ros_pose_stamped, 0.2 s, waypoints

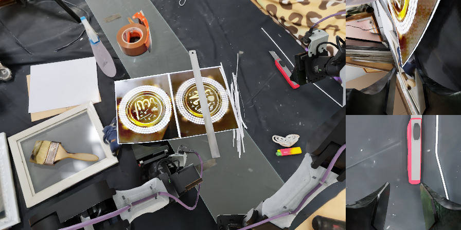R 482 -454 90, 59 17 -79, 35 -94 5, 49. L 238 111 53, 84 36 -40, -40 -8 -91, 29. Camera 77 2 762, 37 -1 -93, -3 -100 0
right_pose: {position: {x: 0.4822, y: -0.4540, z: 0.0899}, orientation: {x: -0.930, y: -0.176, z: -0.321, w: 0.032}}
right_gripper: {position: 0.0485}
left_pose: {position: {x: 0.2378, y: 0.1112, z: 0.0532}, orientation: {x: -0.678, y: 0.489, z: -0.282, w: 0.470}}
left_gripper: {position: 0.0291}

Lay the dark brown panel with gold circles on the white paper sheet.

right_pose: {position: {x: 0.5008, y: -0.4644, z: 0.0709}, orientation: {x: -0.921, y: -0.193, z: -0.334, w: 0.059}}
right_gripper: {position: 0.0490}
left_pose: {position: {x: 0.2369, y: 0.1152, z: 0.0542}, orientation: {x: -0.673, y: 0.493, z: -0.275, w: 0.478}}
left_gripper: {position: 0.0288}
